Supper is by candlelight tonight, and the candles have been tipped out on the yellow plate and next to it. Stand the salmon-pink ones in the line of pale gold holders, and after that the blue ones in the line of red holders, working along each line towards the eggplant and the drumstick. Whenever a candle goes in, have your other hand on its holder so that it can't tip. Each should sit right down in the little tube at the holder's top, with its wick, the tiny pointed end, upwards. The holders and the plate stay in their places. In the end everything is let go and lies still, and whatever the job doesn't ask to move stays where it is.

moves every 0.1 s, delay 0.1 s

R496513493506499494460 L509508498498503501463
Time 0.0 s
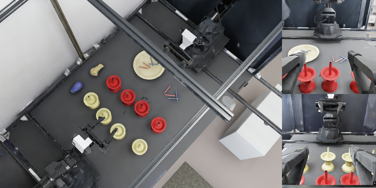C574 R525784366432495427427497568056 L473790307566503575575493435056

R492526487512499488460 L518517495496505502463
R490548479523498478467 L531533488493510504477
R490562473530497471486 L541543482491513505500
R497572476535496467495 L541550476491513508500
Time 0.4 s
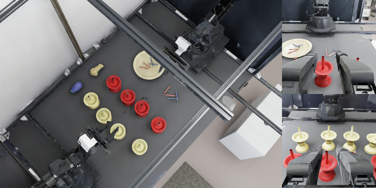C574 R521800360435528429426498567017 L482800304572511569569491429026

R504575482537496465500 L539552473492513508500
R513572492538497465500 L533553469493512510500
R518568498539497466500 L528554467495511511500
R525560506540497466500 L521549468496510510500
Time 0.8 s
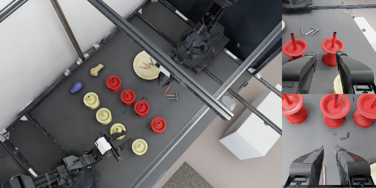C574 R525831357468586461422500563017 L495822291579528554558492419026

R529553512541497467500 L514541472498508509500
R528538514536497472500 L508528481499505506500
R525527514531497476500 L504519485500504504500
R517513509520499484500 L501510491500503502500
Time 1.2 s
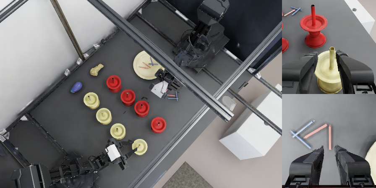C574 R533847362502600503420500560017 L498833285580535549554495416026

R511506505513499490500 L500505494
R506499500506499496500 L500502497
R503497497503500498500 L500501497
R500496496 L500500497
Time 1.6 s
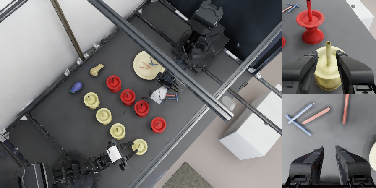C574 R536849364510599513420500560017 L498834284580535548553496415026

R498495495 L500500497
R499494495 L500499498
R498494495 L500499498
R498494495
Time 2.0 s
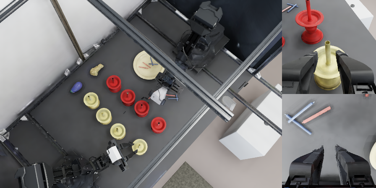C574 R536849363510599514420500560017 L498834284580536548553496415026

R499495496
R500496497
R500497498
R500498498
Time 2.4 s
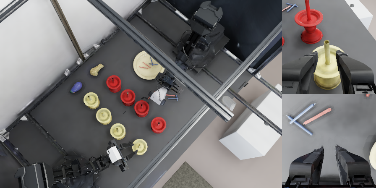C574 R536848363510599513420500560017 L498834283580536548552496415026

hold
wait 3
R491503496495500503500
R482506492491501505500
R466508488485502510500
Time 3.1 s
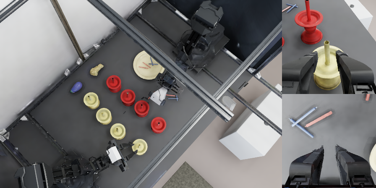C574 R533848360506600507420501560017 L498834283580535548552496415026

R454509488481503513500
R454508491482503514500
R459505495485503513500
R472504499490502509500
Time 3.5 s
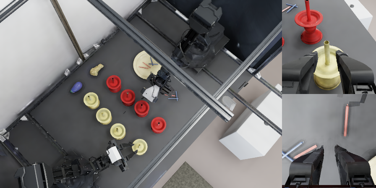C574 R518849355489598485421501561017 L498834283580535548552496415026

R482503502494502506500
R491504504498502503500
R497504504
R499504505
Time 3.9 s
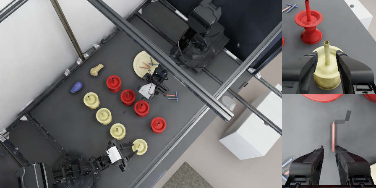C574 R513849355483596479422500562017 L498834283580535548552496415026

R500504505
R500504505
R500504505
R500504505
R501504505
R501503503
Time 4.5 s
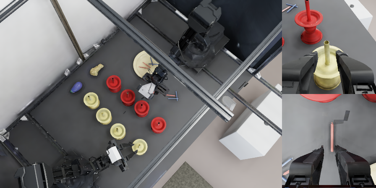C574 R513849356483596479422500563017 L498834283580535548552496415026

R500502502
R501502501
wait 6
R498504498 L502502501
R496508495 L504506502
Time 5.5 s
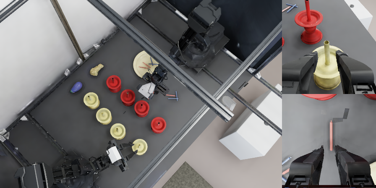C574 R513850356483597480422500563017 L498834283581535548552496415026

R495511494 L507509504
R493511492499499501500 L509510505
R493509492 L511509507
R494508493 L511509508
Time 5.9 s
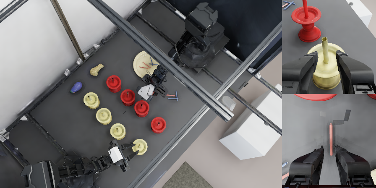C574 R512855355484597481423500563017 L500838283581536547552496414026

R495507494 L510507508
R496506495 L509505507
R497505496 L507503506
R497504497 L505500505
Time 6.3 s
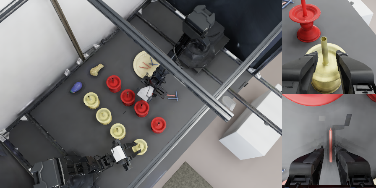C574 R511858354484597480423500563017 L502841285581536547551496414026

R498504498 L503499505
R499504498 L503498505
R499502498 L503498504
L503498504
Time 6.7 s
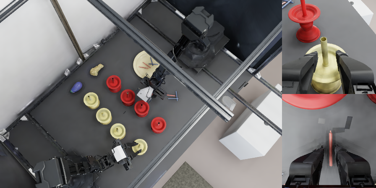C574 R511860354483596480423500563017 L503841285581536547552496414026

L501499504
L501499503
hold
hold
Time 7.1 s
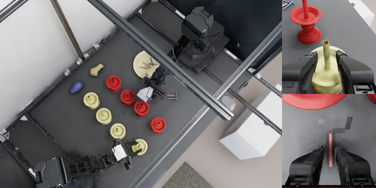C574 R511860354483596480422500563017 L503841286581535548552496415026

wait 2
R500501500
R500503500
R500502500
hold
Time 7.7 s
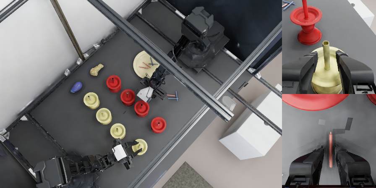C574 R511860354483596479422500563017 L503841286581535548552496415026

R500502500
R500502501
R501502501
R500502501
R501502500
R501502500
R501502500
R500502501
R500502501
R500502501
R501502500
R501501500500500499483 L500500499500500501474
R501500500500500499483 L500500500500500501474
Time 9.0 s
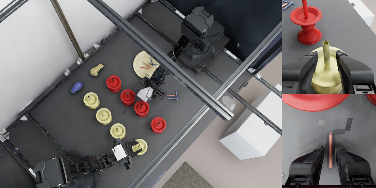C574 R511860353483596479422500563005 L503841286580536548553496415013

R500500502501500499495 L500499500501500500488
R500500502 L500499500501500500492
R499500502 L500499499501500500492
L500500499500501500492
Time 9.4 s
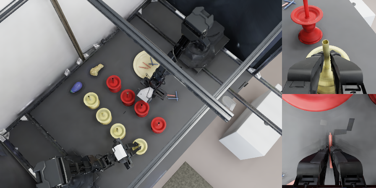C574 R511860353483596479422500562003 L503841286580536548553496415008

hold
hold
hold
hold
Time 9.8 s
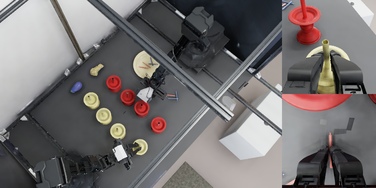C574 R511860353484596479422500562003 L504841286581536547552496414008

R500497502
R502494503
R509492511
R516489518
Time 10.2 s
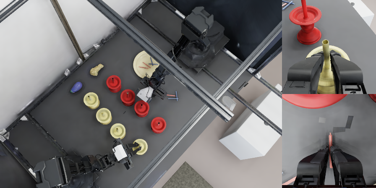C574 R512859355485597481422500563003 L503841286581536547552496415008

R522490525
R526493529
R526498529
R524501526
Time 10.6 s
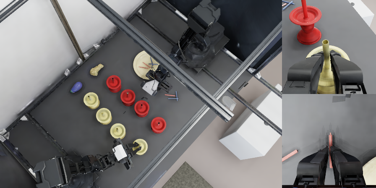C574 R521858366484597480422500562003 L503841286581536547552496415008

R518504518
R512505512
R506504506
R504503502
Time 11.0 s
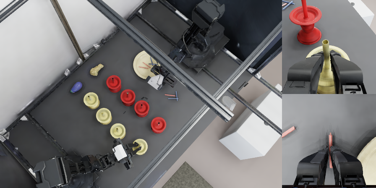C574 R525859371484597480422500563003 L503841286581536547552496415008

R502501499499500501514
R502501500499500501513
R503500500499500500509
R503500500
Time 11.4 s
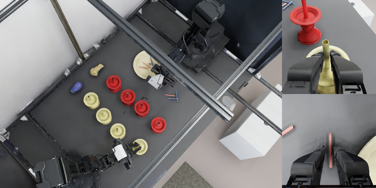C574 R524860371484596479422500563015 L503841286581536547552496415008

R502500500
hold
R501497499502500498500
R500495499505500496500
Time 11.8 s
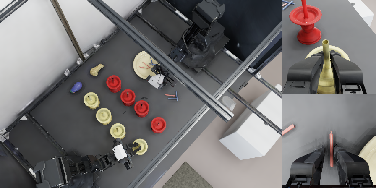C574 R525860371485597480422501563015 L503841286580536547552496415008

R498494497513500490500
R497495495519499486500
R498497495521498484500
R498499496519498485500
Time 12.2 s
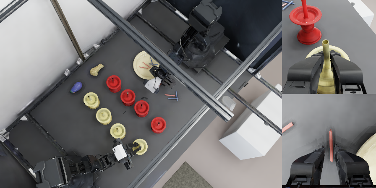C574 R525859371500600499422501563015 L503841286580536547552496415008

R498501496513499490500
R498502496507500494500
R497503495502500498500
R498504496
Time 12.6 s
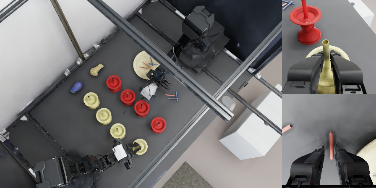C574 R525860371510599511422501563015 L503841286580536547552496415008

R497502496
R497500496
R498500496
R498500496
R498500496
R498500496
R498500496
R498500496
R498500496
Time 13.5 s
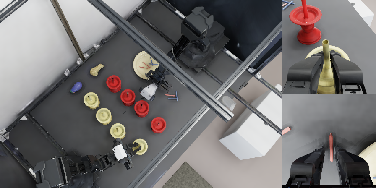C574 R524861370510599511422501563015 L503841286580536547552496415008

R499500498
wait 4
R500501500
R500502500
R500502500
R500502500
R500502500
R500502500
R500502500
R500502500
R500502500
R500502500
R500502500
R500502500
R500502500
R500502500
R500502500
R500502500
R500501500500499500485
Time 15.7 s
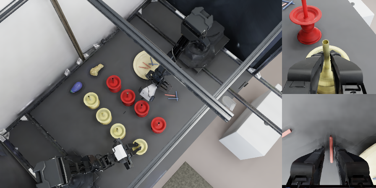C574 R524861370510599511422501563015 L503841286580536547552496415008

R500500500500499500485
R502500499500500500495
hold
hold
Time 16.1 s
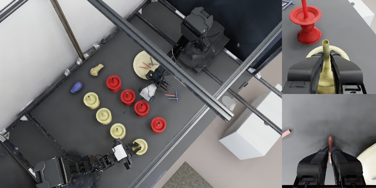C574 R524861370509599511422500563003 L503841286580536547552496415008

hold
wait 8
R500488500
R500477499
R494459491496499504497
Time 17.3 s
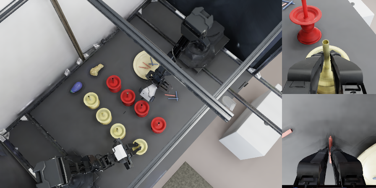C574 R524859369510599512422501563003 L503841286580536547552496415008

R488447484492499508497
R479453463481498517497
R471464446472496525497
R469467434466496529497
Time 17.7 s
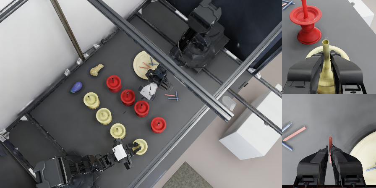C574 R519844359493599493420499560003 L503841286580536547552496415008

R471465431463495530497
R478457434462495529497
R483450436461495528497
R489442442462496525497
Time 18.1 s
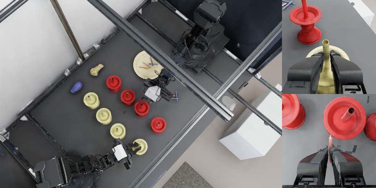C574 R511831335462578450417496556003 L503841286580536547552496415008

R493437447462496524497
R497435451463496522497
R499435454464495520497
R494452451471496516497
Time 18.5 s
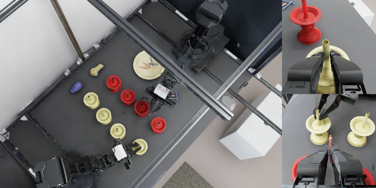C574 R510808315450531419415498552003 L503841286580536547552496415008

R487468446477496513497
R478492445486498508497
R471511447493500504497
R472522457497501501497
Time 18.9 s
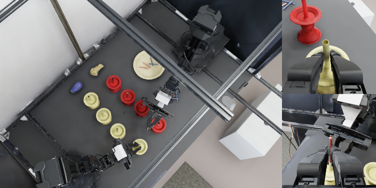C574 R505807298450514414413499550003 L503841286580536547552496415008

R476521465
R483512476
R488505484
R492499492
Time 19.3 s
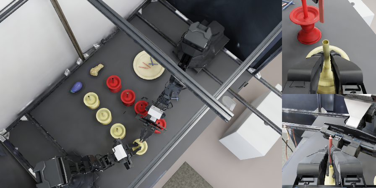C574 R499816288450514414414500550003 L503841286580536547552496415008

R495496496
R495492499
R496492500
R497491500
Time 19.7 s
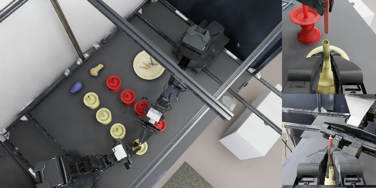C574 R498817287450514414414500550003 L503841286580536547552496415008

R496491500
R496491500
R497492500
R498494501
R498494501
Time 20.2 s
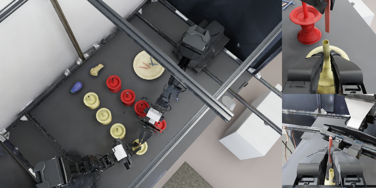C574 R498816287450513414414500550003 L503841286580536547552496415008

R499495501
R499496501
R499496501
R499496501
R499497501
hold
